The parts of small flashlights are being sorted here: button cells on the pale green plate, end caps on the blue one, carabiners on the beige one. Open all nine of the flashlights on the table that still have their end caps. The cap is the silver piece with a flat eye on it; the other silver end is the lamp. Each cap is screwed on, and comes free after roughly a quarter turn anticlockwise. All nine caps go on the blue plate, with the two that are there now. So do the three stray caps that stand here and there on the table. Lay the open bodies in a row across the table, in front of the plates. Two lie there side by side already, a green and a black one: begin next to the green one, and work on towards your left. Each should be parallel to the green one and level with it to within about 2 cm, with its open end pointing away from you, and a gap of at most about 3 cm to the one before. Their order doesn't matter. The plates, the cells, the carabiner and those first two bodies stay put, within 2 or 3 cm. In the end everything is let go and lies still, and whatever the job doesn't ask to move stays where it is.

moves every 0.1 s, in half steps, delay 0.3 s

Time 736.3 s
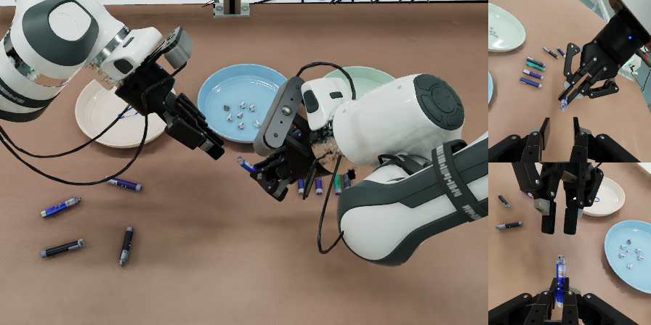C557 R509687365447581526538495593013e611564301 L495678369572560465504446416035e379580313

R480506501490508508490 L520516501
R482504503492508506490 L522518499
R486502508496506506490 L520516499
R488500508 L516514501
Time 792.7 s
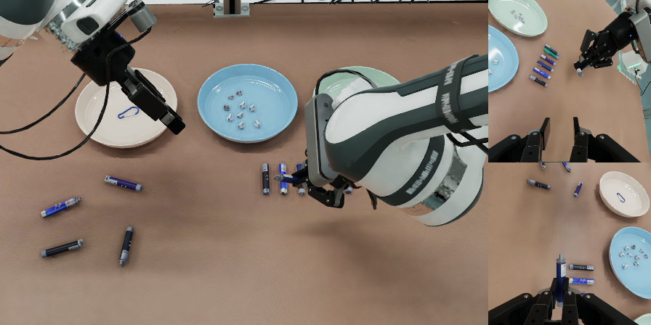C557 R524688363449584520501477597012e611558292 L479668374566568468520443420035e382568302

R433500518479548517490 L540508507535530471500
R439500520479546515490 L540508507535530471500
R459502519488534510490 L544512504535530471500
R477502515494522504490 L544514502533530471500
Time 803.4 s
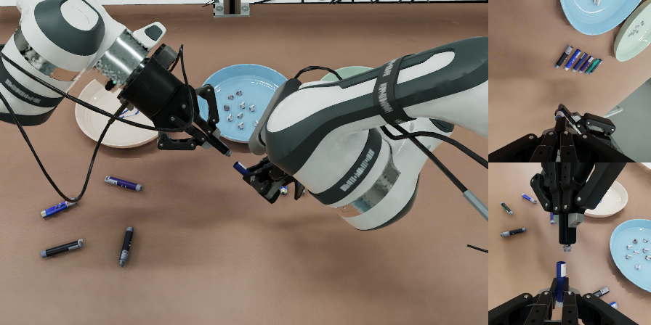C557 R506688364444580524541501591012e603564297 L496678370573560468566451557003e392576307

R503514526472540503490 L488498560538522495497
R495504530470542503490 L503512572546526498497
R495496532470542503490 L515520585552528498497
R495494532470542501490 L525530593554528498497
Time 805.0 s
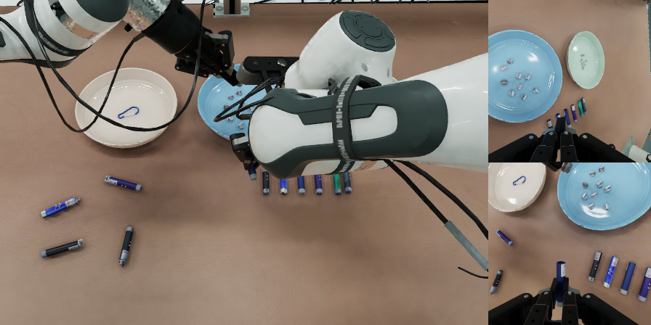C557 R506691372469594510593528523012e586568286 L502677408566575493571435473003e401592314

R503552542488524456490 L519584587552532510497
R503560542493516462490 L511594574552532512497
R503570540497510470490 L508598562552532514497
R505576538503504478490 L500598548546528514497
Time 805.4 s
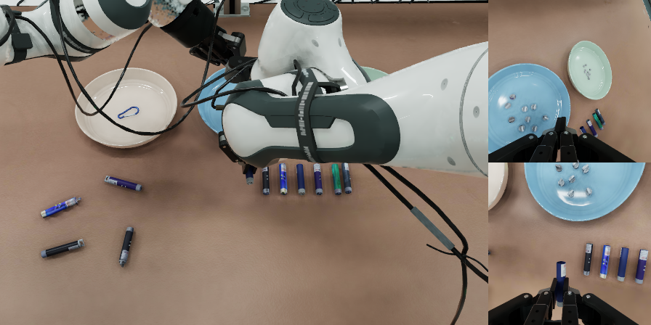C557 R506696373484599502599515507012e579576287 L505682416563578500568445451003e405603316

R511574534505502484490 L497590538538522511497
R513556532506500486490 L491568532528516509497
R513540532506500490490 L487560528518510507497
R511528532506500492490 L485554525512506504497
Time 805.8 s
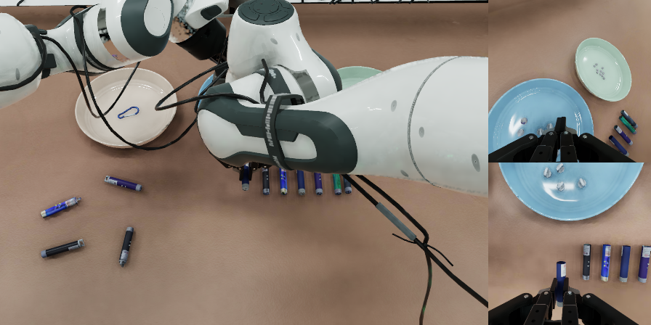C557 R504704374495600497600505501012e573585290 L508694422560580508561461432003e409614317

R511522532506500492490 L485552525510504504497
R509522530506500494490 L485552525510504504497
R509522528506500494490 L487546524510502504497
R509522528506500494490 L489544524510502504497
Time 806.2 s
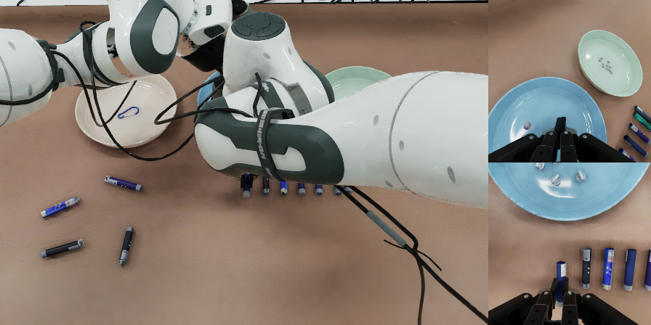C557 R505710374497600497600503501012e572589291 L508700422559580510559466427003e410618317

R507524528506500494490 L489542522508502504497
R505524528506500494490 L489542522508502504497
R505526528506500494490 L487544522508502502497
R505524528506500494490 L485542520508502504497
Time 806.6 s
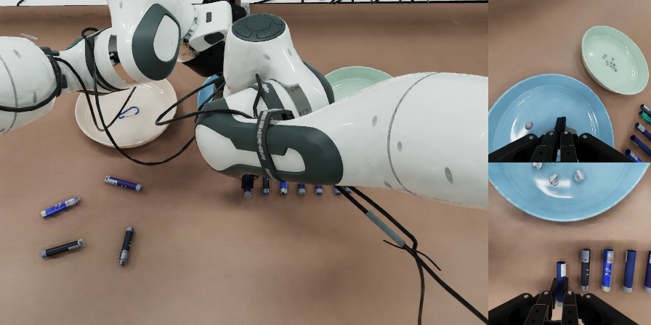C557 R505711374498600497600502501012e571590291 L508703423559580510559467426003e411621317

R505520528506500494490 L485536520508502504497
R505518528506500496490 L485530520508502502497
R505516528506500496490 L487526522508502502497
R505516528506500496490 L487524522508502502497
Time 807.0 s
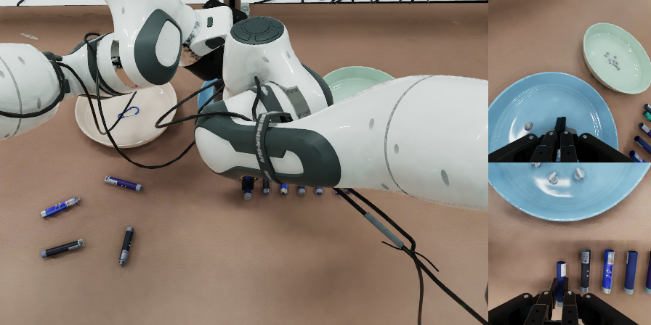C557 R505712374498600497600502501012e571591291 L508706423559580510559467426003e411623317

R505516528506500496490 L487526520506502502497
R505516528506500496490 L485526518506502504497
R505516526506500496490 L485526518506502504497
R503516526506500496490 L485526516506502504497
R503514524506500496490 L485526516506502504497
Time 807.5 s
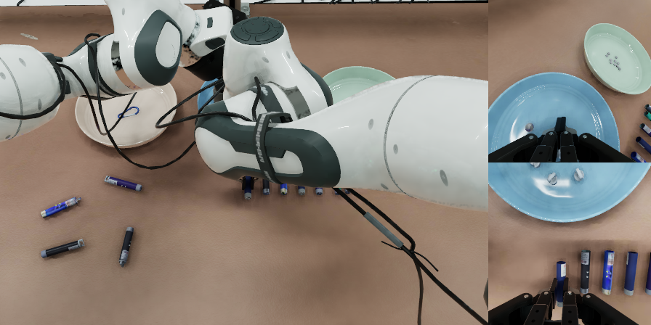C557 R506712374498600497600502501012e571591291 L508706423559580511559467426003e411624317

R503512520506500496490 L485528518506502504497
R503510518506500496490 L485528518506502504497
R503508518504500496490 L485528518506502504497
R503508516504500496490 L483528515506502504497
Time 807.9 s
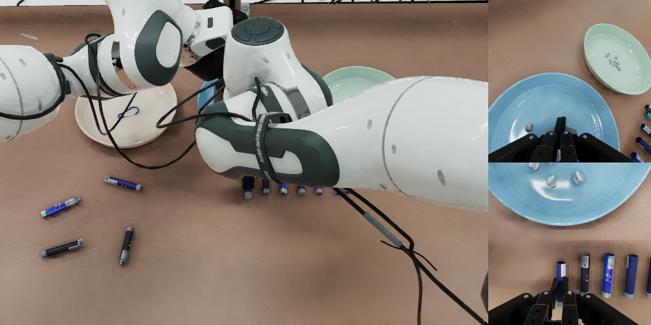C557 R506713375498600498600502501012e571592292 L509706423559580511559467426003e411624317

R505510516504500496490 L483528515506502504497
R505510516504500496490 L485522516
R505510516504500496490 L487514518
R505510516504500496490 L489510518
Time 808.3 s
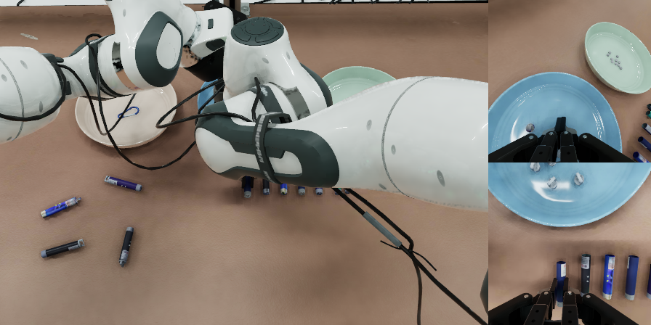C557 R505713376498600498600502501012e571592292 L508707423558581511559468426003e411625317

R505510516504500496490 L489508518
R504508514504500496490 L489510516
R502506512 L489512516
R500504508 L492510514
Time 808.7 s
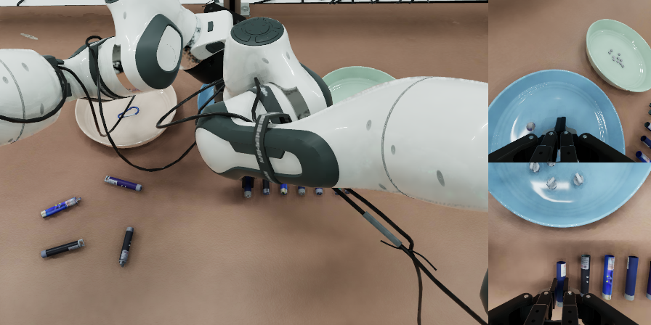C557 R506713376499600498600501501012e571592292 L508708423558581511559468426003e411625317

R500500504 L492508514
L492508512
L492506512
L492506512
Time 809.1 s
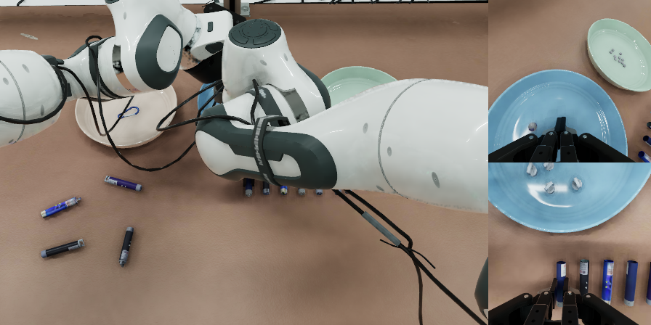C557 R506714377500600499600500501012e570593293 L508709424557581512559469425003e411626317

R502498502500498498514 L492506512502500500522
R502498502500498498514 L492508512502500500522
R500500500500500500514 L492508510502500500522
R500500500500500500506 L492508508502500500510
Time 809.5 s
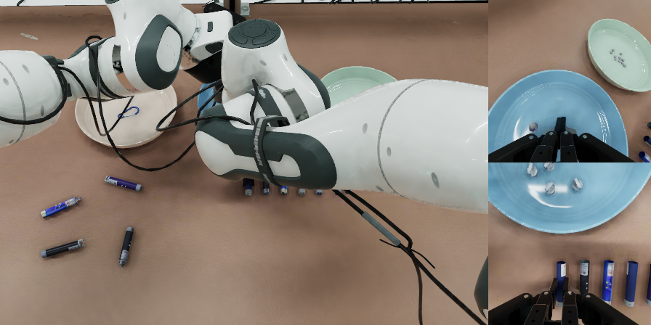C557 R506714378500600500600500501012e570593293 L508708424557581512559469425003e411626317

L494508508
L494508508
L494508508
L494508508
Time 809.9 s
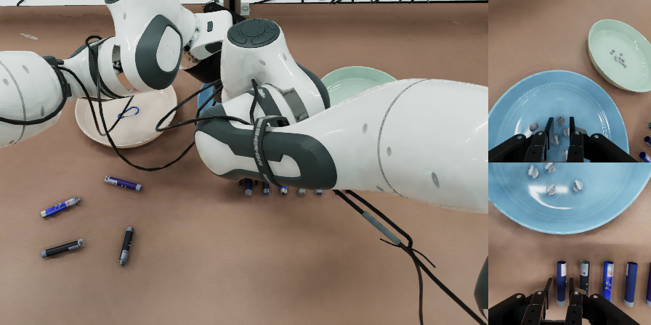C557 R506714378500600500600500501025e570593293 L508708424557581512559469425025e411627317

L494506508
L494506508
L496504508
R502466498 L496478506498496498500
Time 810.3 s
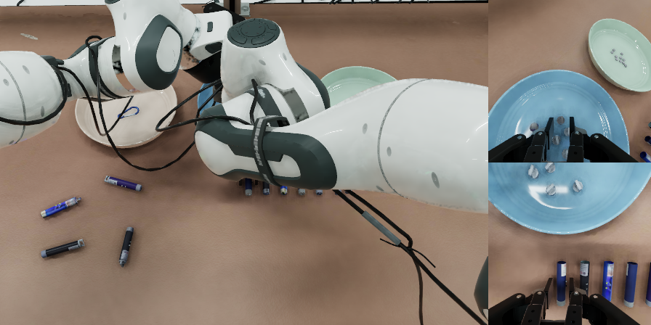C557 R506714378500600500600500501025e570593293 L507709424557581512559470425025e411627317

R502430498 L498454506496492498500
R502410498494502510500 L494444500486480500500
R504396492487502522500 L492440494476470501500
R511388484479504533500 L481448481468462503500
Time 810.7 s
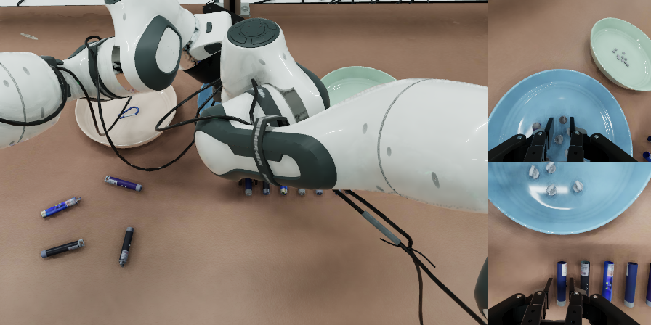C557 R506713378500600500600500501025e571593293 L507709425557581513559470425025e411627317

R513386474470504545500 L471458471464458507500
R513416466473500537500 L473474469472470507500
R517414463473500537500 L469480463474470507500
R513412458473502539500 L465484457472466507500
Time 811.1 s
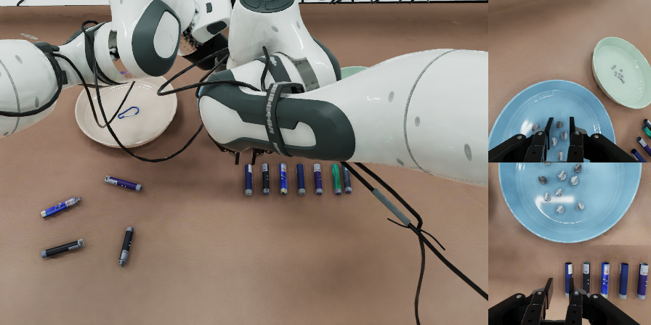C557 R504699382488599498599511498025e576586294 L507700426556582514570462440025e411622317

R508424456477500535500 L465488459474470505500
R524418457477502535500 L463486459476468505500
R535412459477504535500 L463486459476466503500
R542414457475504535500 L463486461476466503500
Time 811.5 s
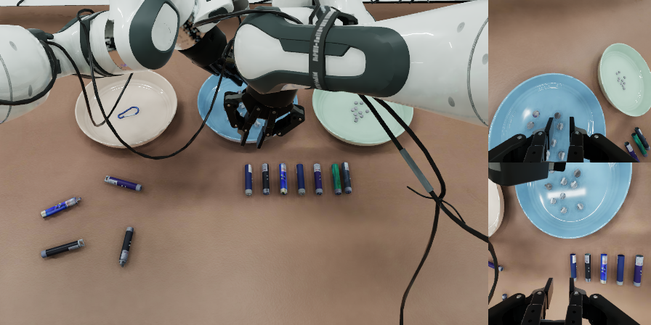C557 R507689383475596489597525494025e584579297 L505698424552584513578458453025e411616317

R557416460475506535500 L463488459476466503500
R567422460475508533500 L461488459478466503500
R573426461477508533500 L461488457478464503500
R551444460483506527500 L467488463482472503500
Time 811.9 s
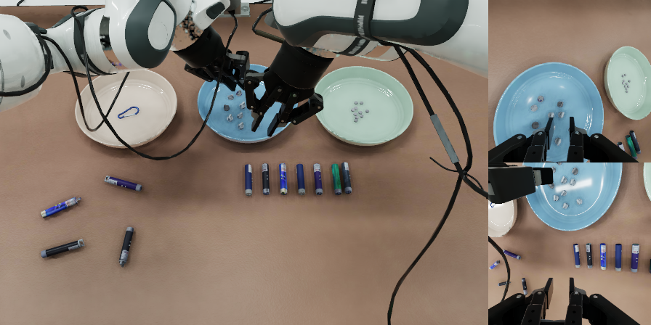C557 R512680382462591482592536487025e591573298 L501697421549586511585456470025e410609315

R553446460483506523500 L465488461482472503500
R555446460481508521500 L463488461482470503500
R563442462481510521500 L461488459480466503500
R549450466485508520500 L467488463484472503500
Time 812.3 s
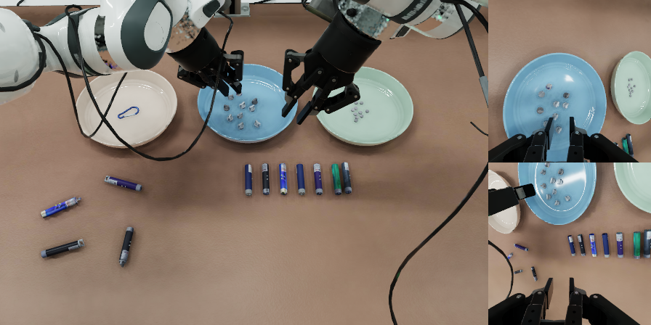C557 R524672383452584477587544478025e600567298 L498697417546588511589456485025e410603314

R529460469489504518500 L461488459482466503500
R505470466493500516500 L456488452478458505500
R491476468498498514500 L446488444476452505500
R487480470498498512500 L440486438474448507500
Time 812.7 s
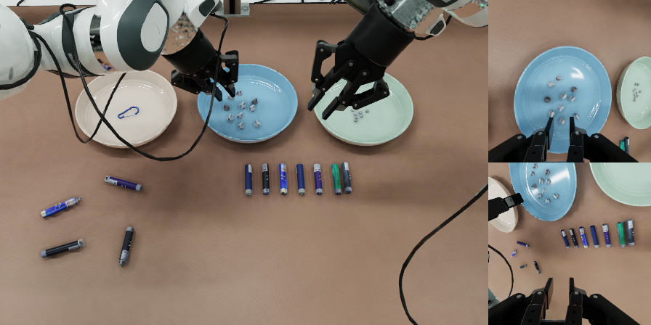C557 R534667382447580473584545469025e605563297 L495696414542590510590457502025e410598312

R487480470498498512500 L436486434474446507500
R487480472498498512500 L432484430474444509500
R487480472498498512500 L430486428476444509500
R487480472498498512500 L431486426476444509500
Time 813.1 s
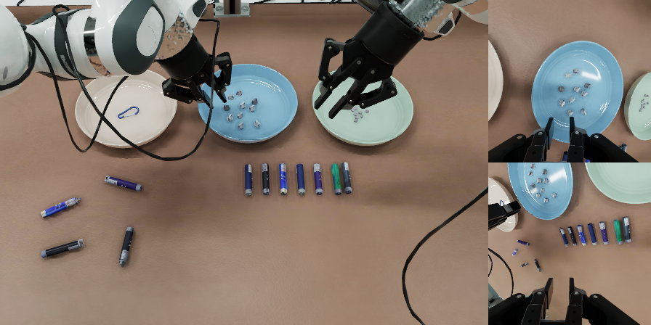C557 R535667381446580473583545469025e606563297 L490697409536593508589463527025e411592308

R487480472498498512500 L427488421478442509500
R487480472498498512500 L425488419480442511500
R491482476500498510500 L421490417480442511500
R497486482500500508500 L419490413482444513500
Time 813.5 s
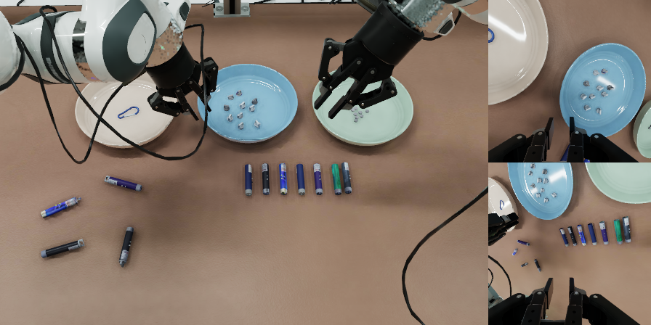C557 R534666381446579472583546469025e606562296 L482696402529596507580472553025e411584303

R500490488 L415490409483444515500
R502494494 L409492407485444518500
L427490425490460514500
L425492425492464514500
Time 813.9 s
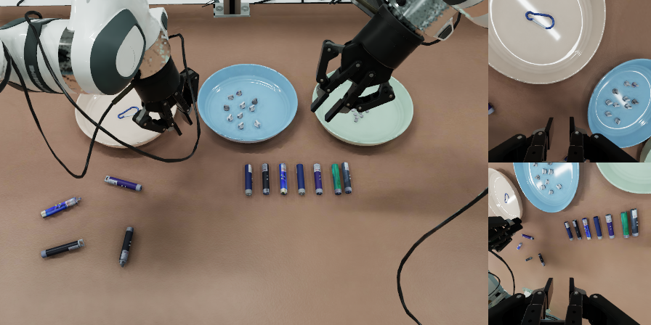C557 R533665378443577471581549469025e607561295 L475697394521598505567482572025e411578298

L424494429494466514500
L424498431494468514500
L436496440496474512500
L448502448496478510500
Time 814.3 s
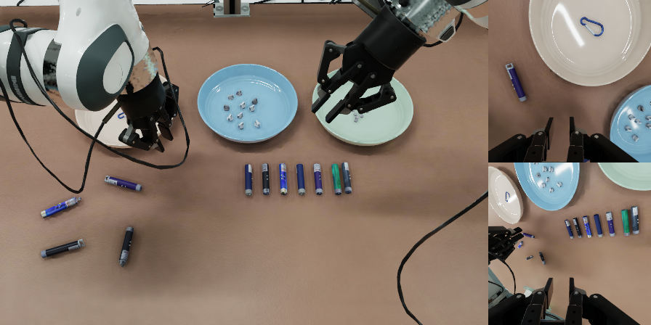C557 R533664377442576471581549468025e607561295 L467697385513599503551491585025e412573292

L455508456496482510500
L459512463498484510500
L463514467498486508500
L465512471498486508500
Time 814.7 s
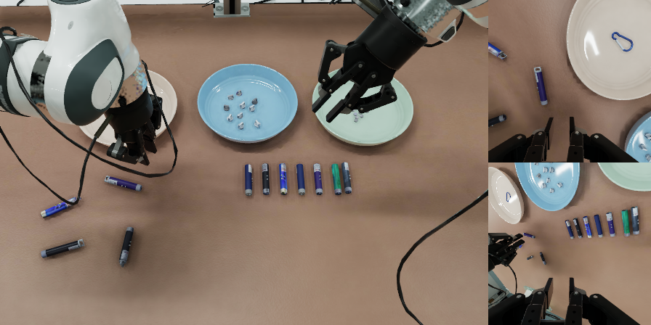C557 R533664378442576472581550468025e607561295 L461698380507600501542496591025e411570289

L467512475500488508500
L469512477500488508500
L469514479500488508500
L471512481500490506500
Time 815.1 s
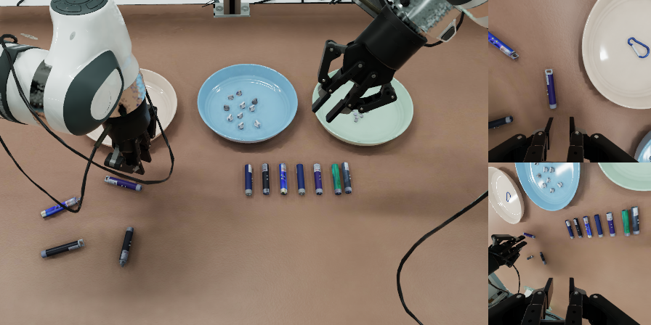C557 R533664377442576472581550469025e607561294 L459701377504600500537499593025e412570288

L473510485500492506500
L476506489500494504500
L476504491502494504500
L478502491502494504500
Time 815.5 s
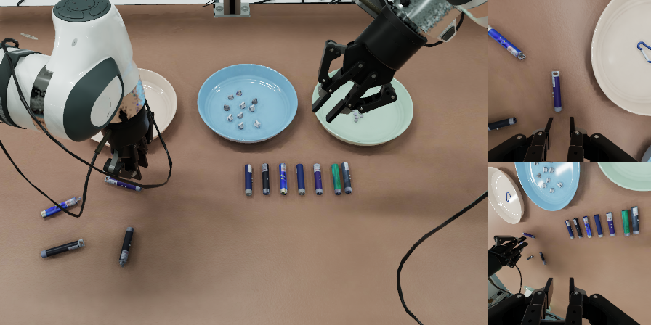C557 R533664377442576472581550469025e607561294 L458702375502600499534500594025e412570287

L478502491502494504500
L478502489
L478502489
L478504489
L478504489
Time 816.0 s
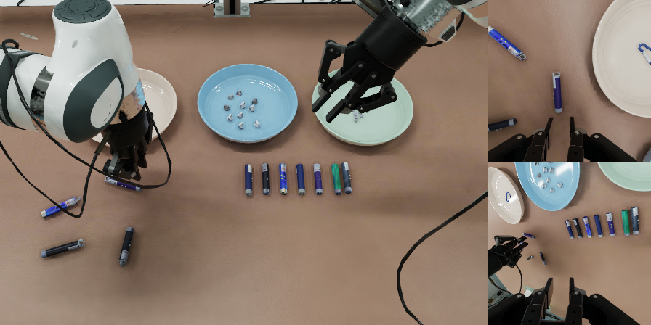C557 R533664377442576472581550469025e607561294 L457702375501600500534500594025e413570287

L478504489
L478502489
L478502489
L480502489
L484500491
L486498492
L486498492
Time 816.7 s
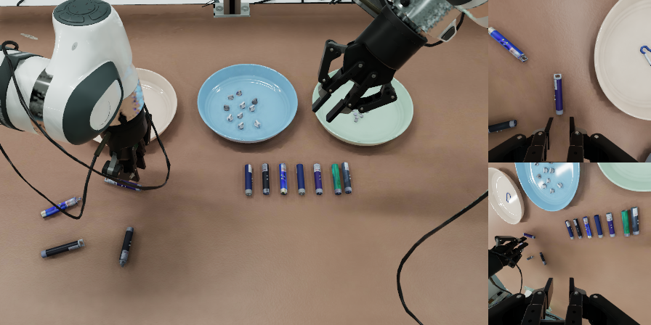C557 R533664378442576472581550469025e607561294 L456703375501600500533500594025e413570287

L486498492
L486498492
L488496492
L492494494
L496492494
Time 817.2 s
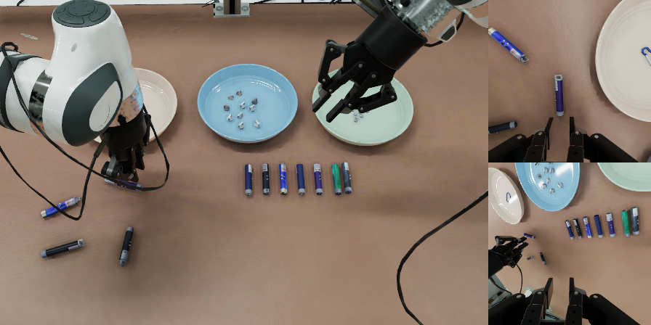C557 R533664378442576472581550469025e607561294 L456704375500600500532500595025e413570287

L498492494
L500492496
L500492496
L500492496
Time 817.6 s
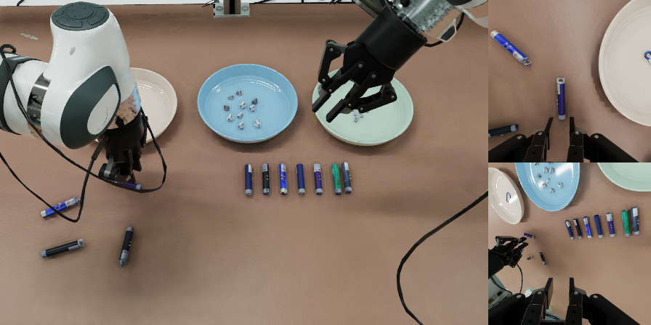C557 R533664378442576472581550469025e607561294 L455704374499600500531500595025e413569286

L488508500498500498514
L480520503498500498514
L476528507498500498513
L480534509
L488536510
L496538510
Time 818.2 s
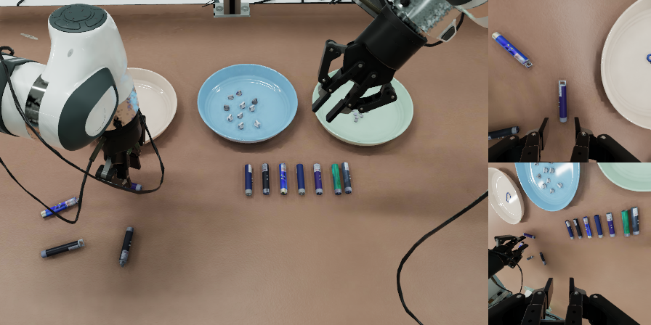C557 R533664378442576472581550469025e607561294 L453705374499600500531500595038e413569287

L504534508
L508534506
L510532506498502494500
L512532506498502494500
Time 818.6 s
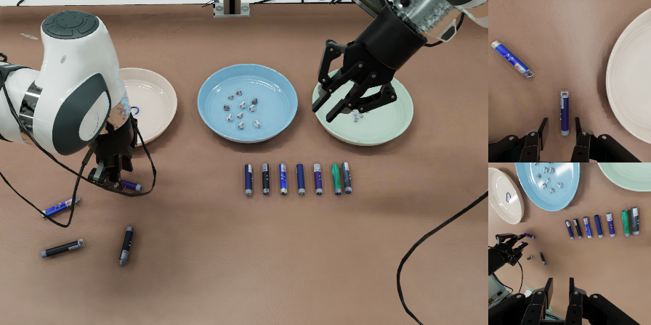C557 R533664378442576472581550469025e607561294 L449708374498600500530500595039e413570288

L512532506498502494500
L512532506498502494500
L512526506496500492500
L512522506496500492500
